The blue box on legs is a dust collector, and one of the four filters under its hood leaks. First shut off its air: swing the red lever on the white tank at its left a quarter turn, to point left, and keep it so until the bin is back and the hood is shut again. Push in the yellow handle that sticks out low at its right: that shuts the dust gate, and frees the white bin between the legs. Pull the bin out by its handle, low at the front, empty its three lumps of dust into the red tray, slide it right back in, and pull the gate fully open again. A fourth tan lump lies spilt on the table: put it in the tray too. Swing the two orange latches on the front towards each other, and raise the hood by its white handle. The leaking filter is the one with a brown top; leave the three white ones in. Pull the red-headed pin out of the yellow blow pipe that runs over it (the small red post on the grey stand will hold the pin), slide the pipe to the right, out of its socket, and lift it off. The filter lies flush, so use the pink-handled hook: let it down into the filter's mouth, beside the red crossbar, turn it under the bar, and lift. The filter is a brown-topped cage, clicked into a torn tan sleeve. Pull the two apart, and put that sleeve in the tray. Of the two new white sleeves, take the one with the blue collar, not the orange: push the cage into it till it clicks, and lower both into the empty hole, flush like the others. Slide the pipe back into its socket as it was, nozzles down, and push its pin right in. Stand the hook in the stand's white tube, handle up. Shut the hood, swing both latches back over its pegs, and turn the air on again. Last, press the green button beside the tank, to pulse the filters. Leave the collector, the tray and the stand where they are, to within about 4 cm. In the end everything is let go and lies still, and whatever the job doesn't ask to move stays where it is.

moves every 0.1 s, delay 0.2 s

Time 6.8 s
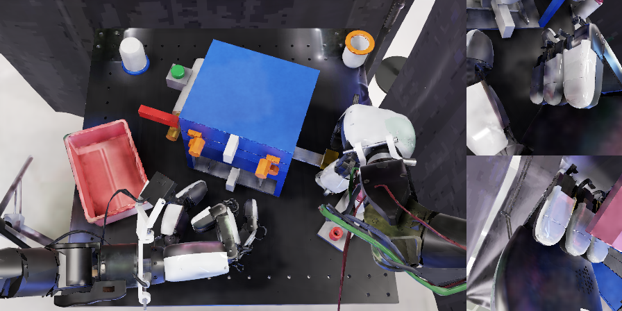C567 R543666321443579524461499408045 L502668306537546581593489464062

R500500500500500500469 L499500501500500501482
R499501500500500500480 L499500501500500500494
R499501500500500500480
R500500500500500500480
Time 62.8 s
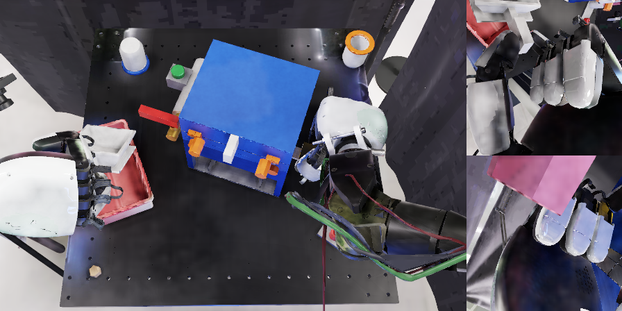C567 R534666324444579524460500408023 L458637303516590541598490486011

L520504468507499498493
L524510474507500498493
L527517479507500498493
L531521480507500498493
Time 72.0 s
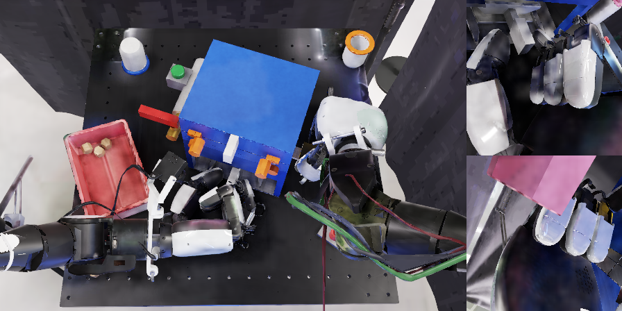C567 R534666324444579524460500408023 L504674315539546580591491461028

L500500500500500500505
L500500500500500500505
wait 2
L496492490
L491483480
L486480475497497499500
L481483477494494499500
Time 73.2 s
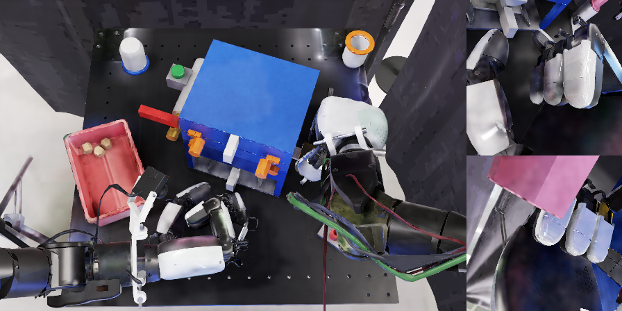C567 R534666324443578524461500408023 L499666306534551579594484470030

R528500491 L479501490485486495500
R527500491 L479501490486486495500
R521500493 L480501489485487495500
R515500495 L480501490485487495500
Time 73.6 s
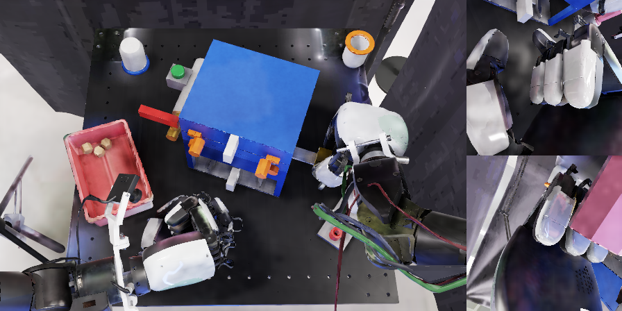C567 R541666322442578524461500408023 L492666303525564573596473491030

R512500496 L480500490485486495500
R512500496 L479500490485486495500
R506499499499502497490 L480500490486487495500
R500499502499502497490 L479500491486487495500
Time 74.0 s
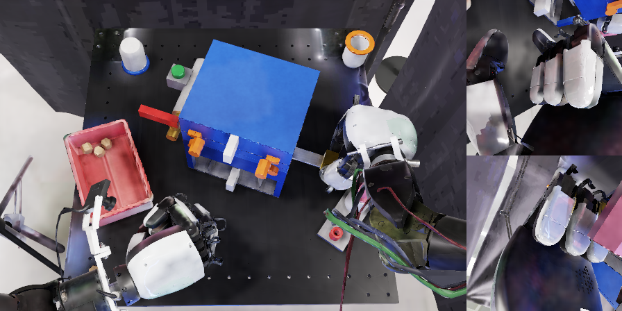C567 R543666321441577523462499407023 L484666299517577561592466517030

R501499502500502498490 L479500491486486495500
R503499502 L479499491486486496500
R505499501 L479499490486486496500
R506499501 L479499491486487496500
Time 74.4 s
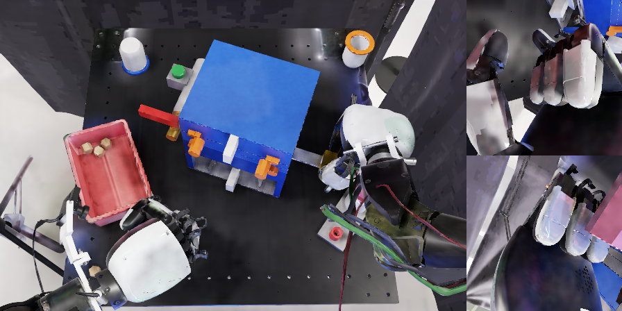C567 R542666321442578523462499407023 L478667296514586549586464537030

R506499501 L479500491486487496500
R506499501 L479499492487487496500
R505499501 L479500491486486496500
R504500501 L479500490486486496500
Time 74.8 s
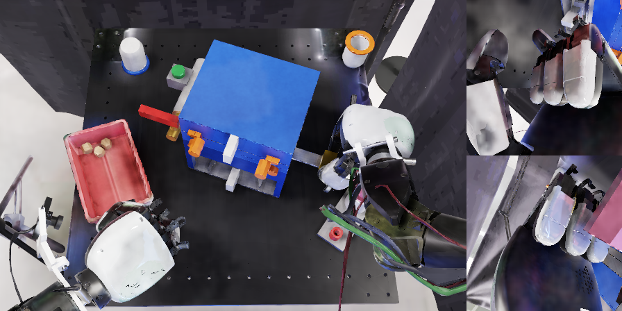C567 R542666321442578523462499407023 L471667292513593534575468558030

R504500501 L479499490486487496500
R503500501 L479499491486487497500
R503500500 L478498493487487497500
R502500500 L480498493487487496500
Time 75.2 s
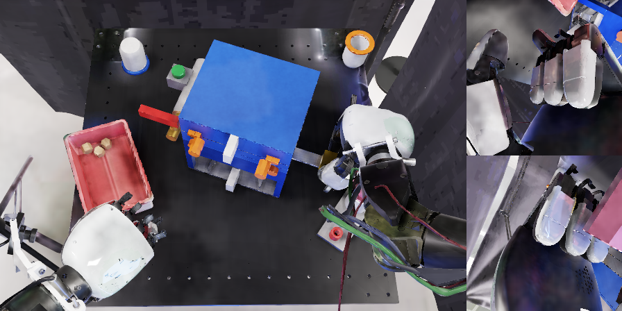C567 R542666321442578523462499408023 L465667288516597517560477576030

R502500500 L481498493488488497500
R502500500 L482498494490489498500
L485498495492491498500
L488498497494493498500
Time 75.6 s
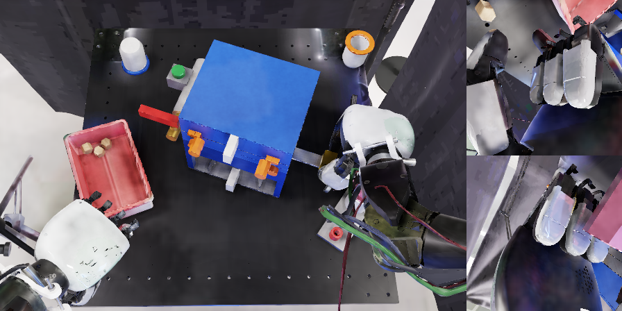C567 R542666321442578523462499408023 L458668284520598502545489589030

L490499497495495499500
L490499498495495499500
L490499497495495499500
L490500498495495499500
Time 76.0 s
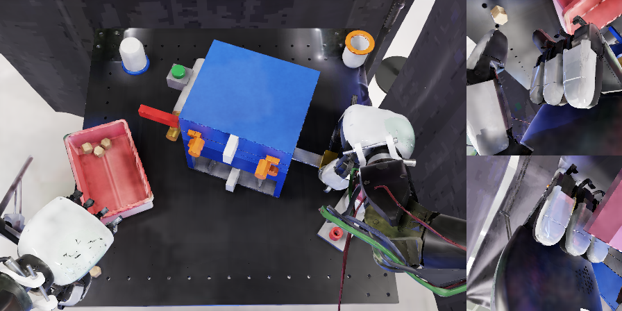C567 R542666321443578523461499408023 L454667283524597495536495593030

L492500499496496500500
L495500499
L498499500
hold
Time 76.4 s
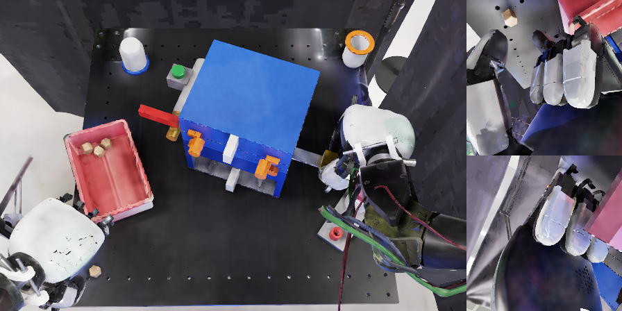C567 R542666321443578523461499408023 L452667282526596490531501595030

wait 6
R501500500 L501507499
R502500499 L502514498501501500500
R502500498 L504517497
R502500498 L504516495
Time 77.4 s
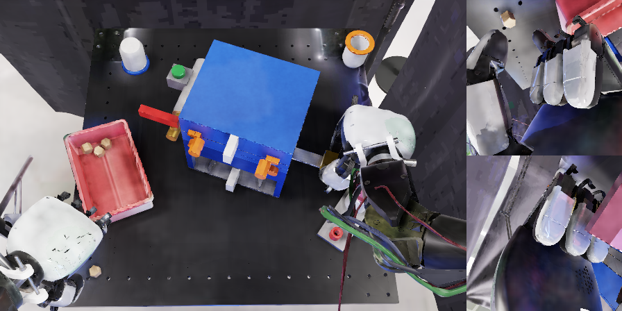C567 R542666321443579523461499408023 L452668282526596492530500595030

L504510496
R502500499 L503508497
R502500499 L502508498
R503500499 L501510498
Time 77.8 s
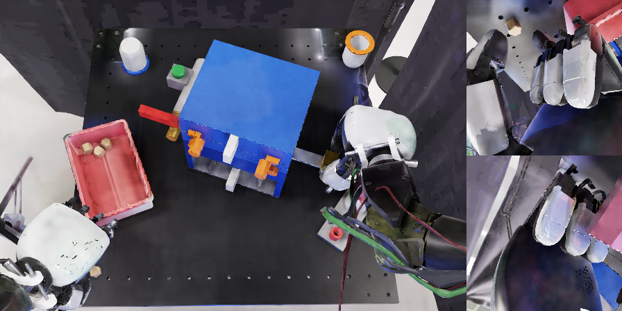C567 R542666321442578524461499408023 L453672282527596491531500595030

R503500499 L501510498
R504499499 L502510498
R504500499 L502508498
R504500499 L501505498
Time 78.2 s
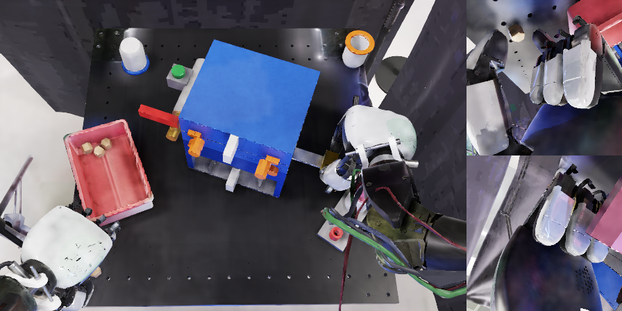C567 R542666321442578524461499408023 L453675282526596492531500595030

R503500499 L500502498
R503500499
R504500499
R503500499
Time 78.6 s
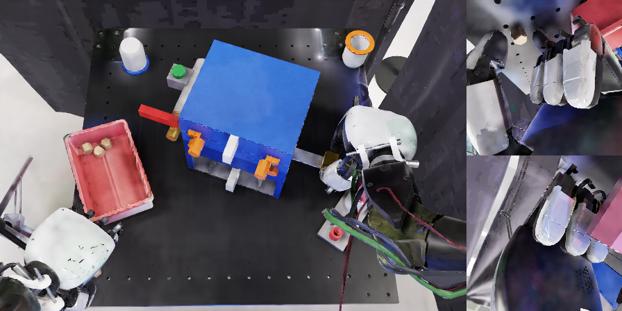C567 R543666321441578524462499408023 L454676281527596491531500595030

R503500499
R503500499
R504500500
R504500500499500499540 L501501500500501500468
R503500499499500499540 L501501500500501500468
R503500499500500499533 L501501500500500500480
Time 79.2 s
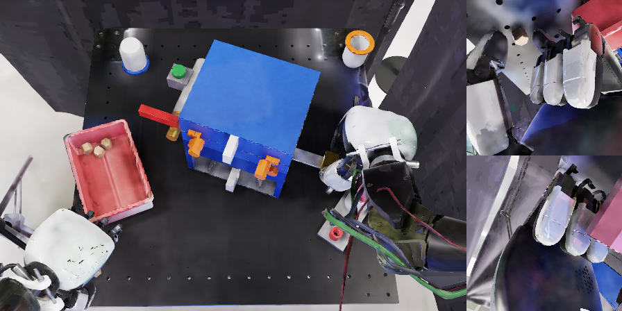C567 R543666321442578524462499408023 L454676281527596491531500595026

R496501499500498501520 L500500500500500500491
R491488499499498501512 L500500500500500500491
R490474501499499500508 L500500500500500500491
R492466494503497500506 L501487501
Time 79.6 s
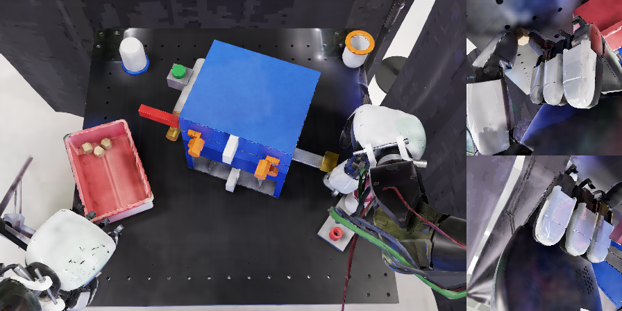C567 R545665321444579524460500408050 L454676281526596491532500595013

R497468485506494498505 L501474503
R502477475507490495505 L500466514500497499491
R503483472508489494505 L499465525501494499491
R504489475506490495505 L498471526501493499491
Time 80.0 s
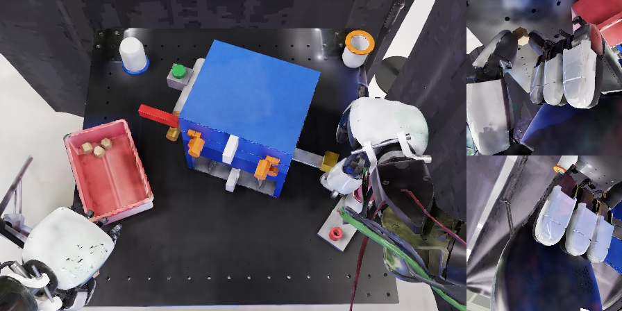C567 R543654317445580524467505406053 L454672281526596489532502595013

R502489475506490495505 L499474528501492498491
R500487475507490494500 L500476530500492498491
R499488476507491494500 L502479528500492496491
R494489478507491494500 L503483532500491494491
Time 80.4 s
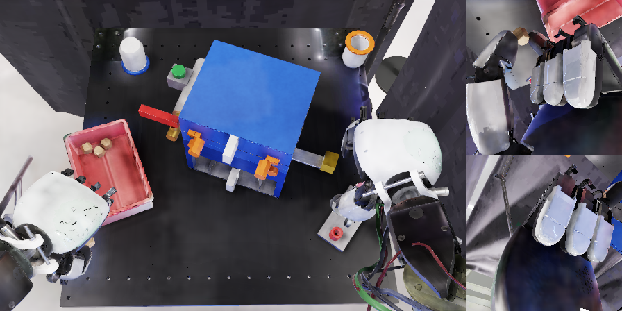C567 R543649308447581524480516403053 L454662290526596492525502597013

R490490480507490493500 L504488535500491496491
R486490480506490494500 L507490537500491495491
R481492481506490495500 L510499535499491494491
R478492483507489495500 L508507536499491495491
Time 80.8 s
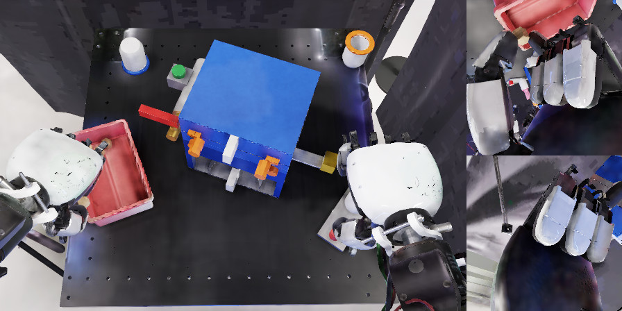C567 R540645299451583525494525403053 L453656303528596496515500599013

R476494484507489495500 L506511536499492497491
R472495483506488495500 L506517529499495498491
R473495485505489496500 L506520521500496498491
R475495487505490497500 L504520514
